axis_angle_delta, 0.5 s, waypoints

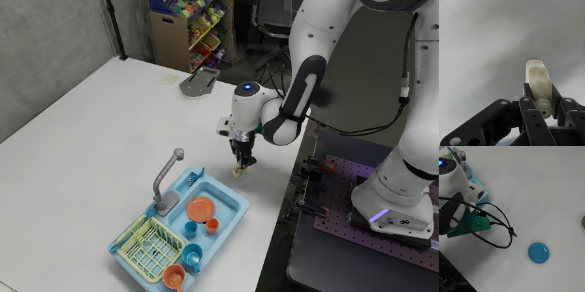R 442 -27 95, -3 1 -100, -81 59 3, 22. Camera 299 539 884, 24 -60 -76, -93 -38 0

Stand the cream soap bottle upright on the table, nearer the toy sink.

position: 0.3 0.7 -2.3; rotation: -0.29 -0.82 -0.49 1.7; gripper: 0.0
